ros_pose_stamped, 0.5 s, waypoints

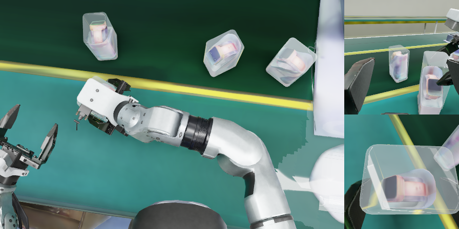R 293 196 133, 37 64 -67, 88 -48 3, 73. L 235 301 203, 91 -42 6, -42 -91 1, 80. Camera 152 7 874, 15 5 -99, 5 -100 -4
right_pose: {position: {x: 0.2934, y: 0.1958, z: 0.1335}, orientation: {x: -0.783, y: -0.471, z: -0.356, w: 0.195}}
right_gripper: {position: 0.0731}
left_pose: {position: {x: 0.2346, y: 0.3010, z: 0.2026}, orientation: {x: 0.671, y: -0.143, z: 0.710, w: 0.159}}
left_gripper: {position: 0.0804}

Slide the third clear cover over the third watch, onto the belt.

right_pose: {position: {x: 0.2900, y: 0.1963, z: 0.1304}, orientation: {x: -0.780, y: -0.477, z: -0.357, w: 0.194}}
right_gripper: {position: 0.0594}
left_pose: {position: {x: 0.2348, y: 0.3012, z: 0.2026}, orientation: {x: 0.671, y: -0.142, z: 0.710, w: 0.158}}
left_gripper: {position: 0.0818}
